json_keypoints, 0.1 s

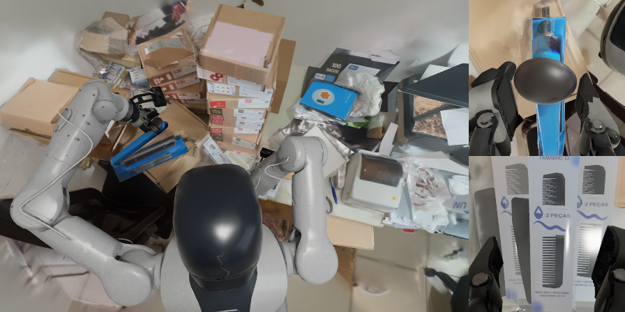R 373 -219 73, 40 -35 -85, -49 -86 12, 83. L 499 218 416, 14 -38 -91, -94 -35 0, 48. Camera 24 -40 1273, 35 -2 -94, -9 -100 -1
{"right": {"points": [325.2, -177.0, 174.7, 398.8, -174.9, 67.0, 348.1, -263.3, 79.5]}, "left": {"points": [482.3, 263.0, 525.4, 467.8, 205.9, 415.5, 531.2, 229.6, 415.7]}}

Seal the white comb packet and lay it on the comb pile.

{"right": {"points": [325.7, -177.0, 182.4, 399.9, -174.2, 74.7, 348.1, -263.9, 87.2]}, "left": {"points": [482.3, 263.1, 525.5, 475.9, 209.0, 415.7, 523.0, 226.6, 415.8]}}
